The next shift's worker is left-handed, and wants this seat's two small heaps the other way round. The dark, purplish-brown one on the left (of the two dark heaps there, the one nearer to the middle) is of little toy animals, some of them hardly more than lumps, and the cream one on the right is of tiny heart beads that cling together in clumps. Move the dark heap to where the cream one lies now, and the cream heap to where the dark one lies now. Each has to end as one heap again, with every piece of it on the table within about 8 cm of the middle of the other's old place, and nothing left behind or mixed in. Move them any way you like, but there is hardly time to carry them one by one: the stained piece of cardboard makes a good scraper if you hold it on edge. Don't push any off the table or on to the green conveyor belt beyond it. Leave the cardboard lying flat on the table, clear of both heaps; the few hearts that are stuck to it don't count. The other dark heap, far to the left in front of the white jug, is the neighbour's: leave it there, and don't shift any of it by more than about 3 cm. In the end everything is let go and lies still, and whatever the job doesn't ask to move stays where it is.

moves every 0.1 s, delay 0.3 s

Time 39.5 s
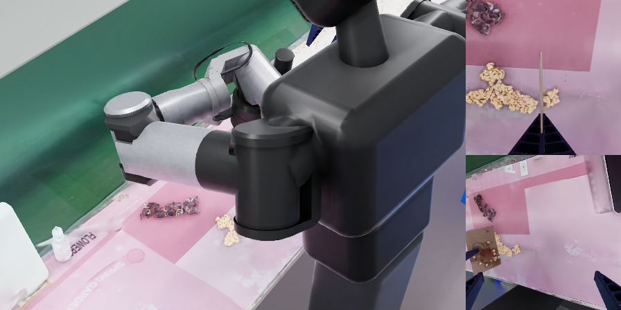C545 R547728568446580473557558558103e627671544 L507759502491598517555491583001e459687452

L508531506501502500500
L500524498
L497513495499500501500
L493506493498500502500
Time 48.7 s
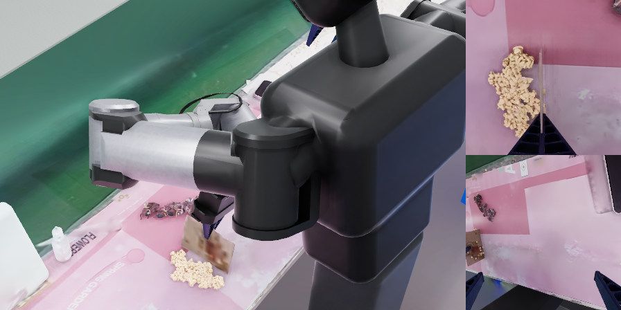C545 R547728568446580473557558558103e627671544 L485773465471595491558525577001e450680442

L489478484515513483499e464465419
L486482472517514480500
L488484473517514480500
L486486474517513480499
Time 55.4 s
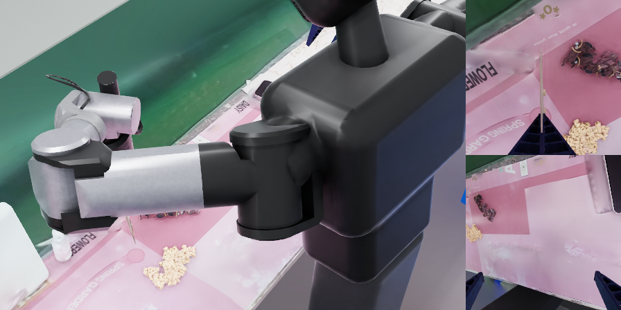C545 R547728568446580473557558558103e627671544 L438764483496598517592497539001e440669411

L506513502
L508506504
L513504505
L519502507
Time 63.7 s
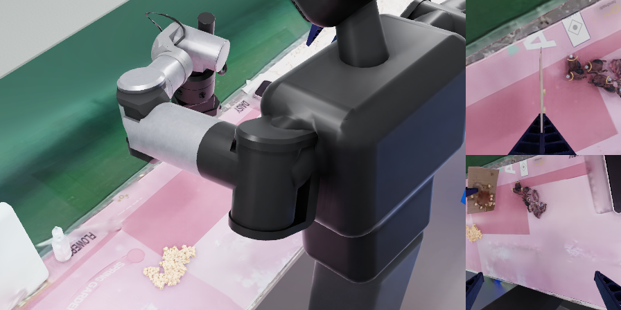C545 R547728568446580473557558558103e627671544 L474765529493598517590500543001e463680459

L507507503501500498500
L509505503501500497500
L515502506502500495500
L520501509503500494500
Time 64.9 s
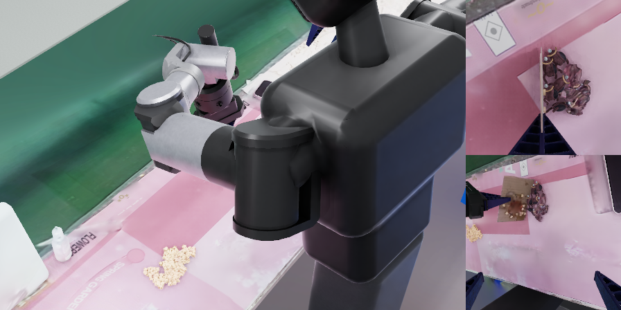C545 R547728568446580473557558558103e627671544 L495773540516595527588474539001e471689462

L491483495
L492470495
L497464492498501506500
L501466485495501512500
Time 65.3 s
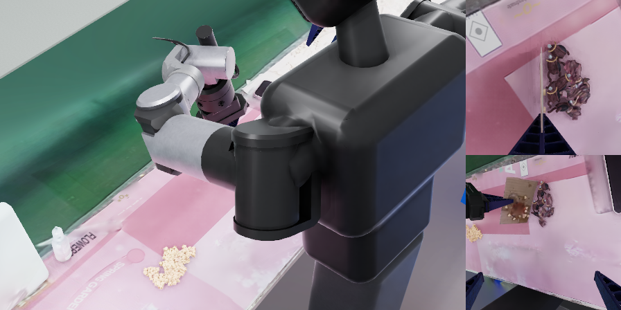C545 R547728568446580473557558558103e627671544 L497772540519594528587471539001e470689461

L505467482494502514500
L502468481494502515500
L501482489497502509500
L500495498500502503500
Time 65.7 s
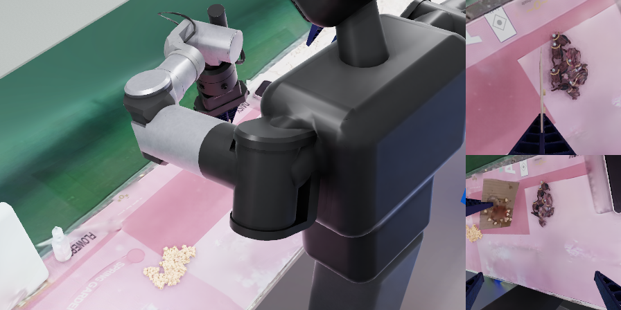C545 R547728568446580473557558558103e627671544 L495758535509597523589482541001e466682461

L498501499
hold
hold
hold
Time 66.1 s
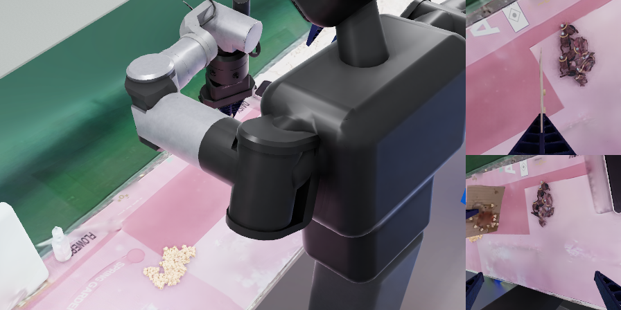C545 R547728568446580473557558558103e627671544 L496752532500598520591492540001e466676463

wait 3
L494508488506497489500
L487516476512494478500
L483523467514492473500
L491522469515493473500
L490524470514493474500
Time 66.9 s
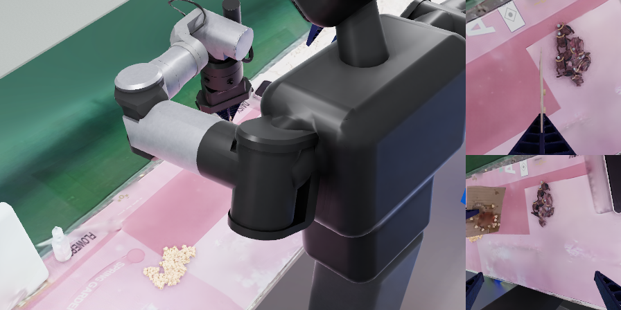C545 R547728568446580473557558558103e627671544 L494754529509596526589480541001e461679455

L490526473513494475500
L489530478511494479500
L488531483509493482500e522540468
L492526491506495487500e522532485
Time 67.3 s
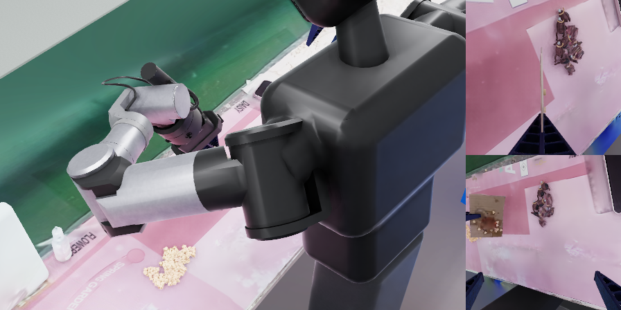C545 R547728568446580473557558558103e627671544 L489765516544576548567437538001e450696423

L494522496504497491500
L496514500503498495500
L496512499501498496500
L498507500501499497500
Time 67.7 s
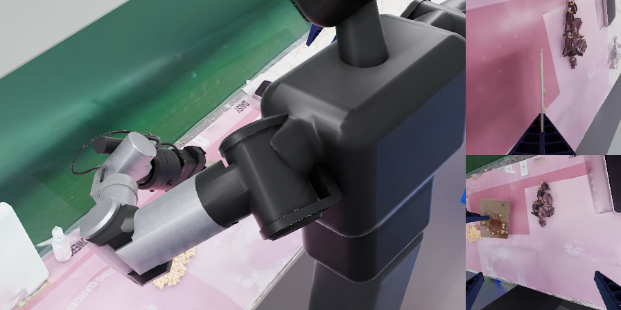C545 R547728568446580473557558558103e627671544 L486774511554562557553423534001e455707413

L498505501
L499502501
hold
hold
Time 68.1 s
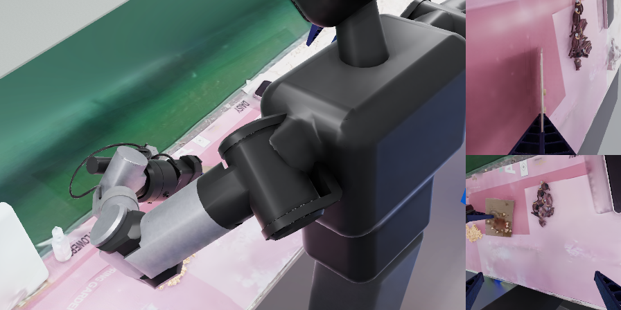C545 R547728568446580473557558558103e627671544 L485779511556558559549419533001e458711413

hold
L499500501501500499540
L499500500501500499540
L499500500500500500540
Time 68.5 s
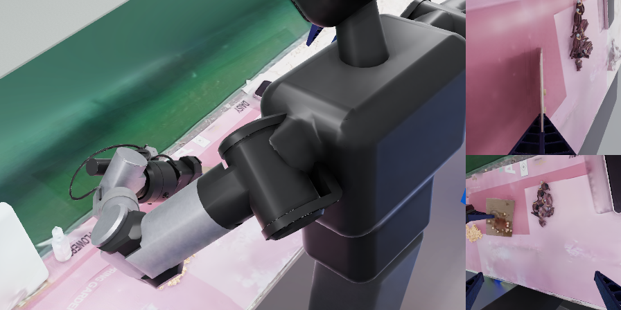C545 R547728568446580473557558558103e627671544 L485779511556558559549419533001e459711414

L500499500500500500530
L500499500500500500517
L500500500500500500506
hold
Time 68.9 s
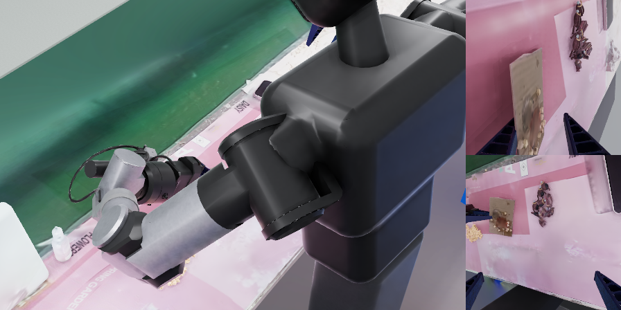C545 R547728568446580473557558558103e627671544 L485779511556557560548419533053e459711414

hold
hold
hold
hold
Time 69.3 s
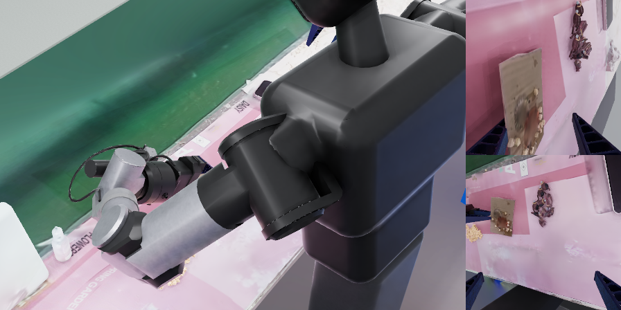C545 R547728568446580473557558558103e627671544 L485779511556557560548419533059e459711413

L489497493
L478495485
L471481482
L475468483499500501500
L483451489496500507500
L489440493493500512500
L498442498492503516500
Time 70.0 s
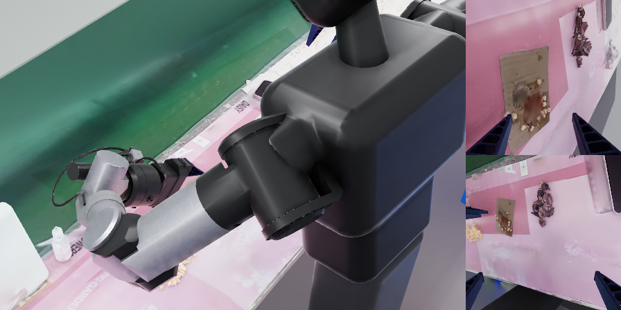C545 R547728568446580473557558558103e627671544 L475772504556558559548419534059e454704409

L501452499490503517500e482461506
L504465500492503513500e489475510
L502474502496502510500
L500488500498501505500
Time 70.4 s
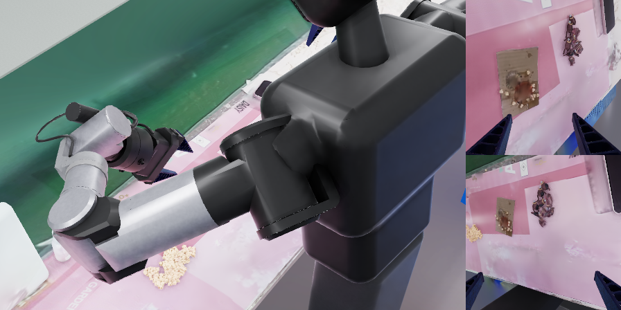C545 R547728568446580473557558558103e627671544 L471753502544574551560434544059e446691404

L501496499
hold
hold
hold
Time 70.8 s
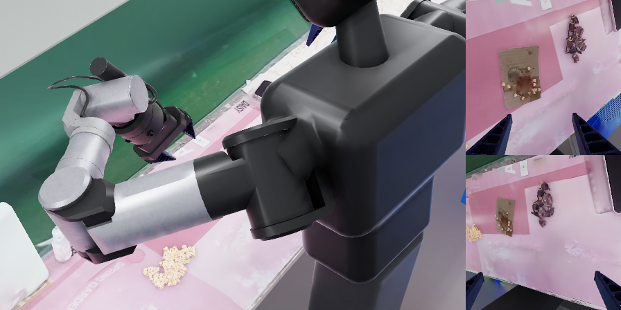C545 R547728568446580473557558558103e627671544 L472745503536581546568443546059e443684407

hold
hold
hold
hold
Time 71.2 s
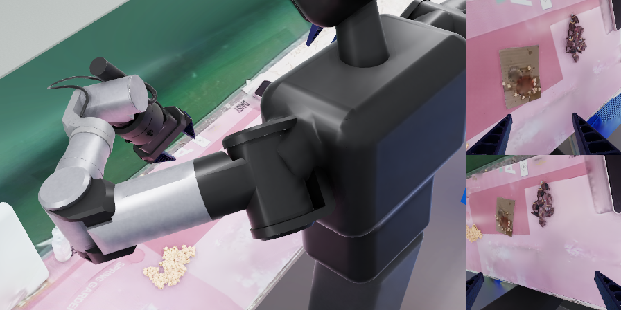C545 R547728568446580473557558558103e627671544 L472745503536581546568443546059e443684407

hold
hold
hold
hold
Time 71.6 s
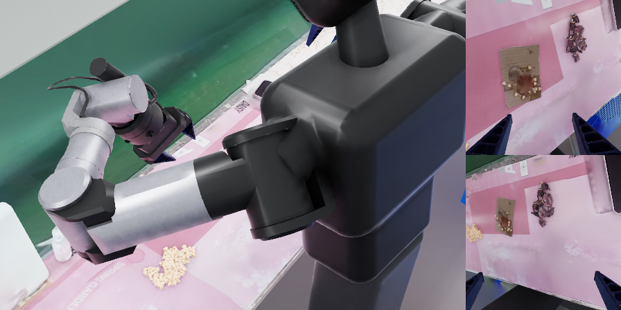C545 R547728568446580473557558558103e627671544 L472745502536581546568443546059e443684407

hold
hold
hold
hold
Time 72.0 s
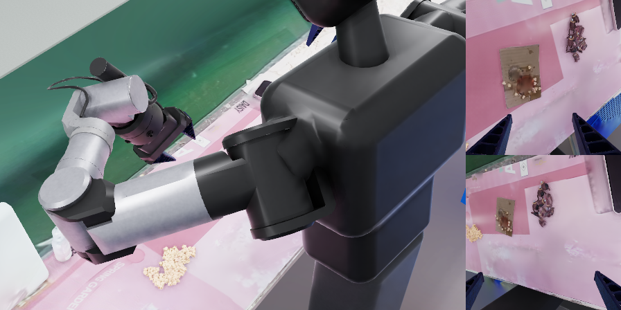C545 R547728568446580473557558558103e627671544 L472745502536581546568443546059e443684407

done
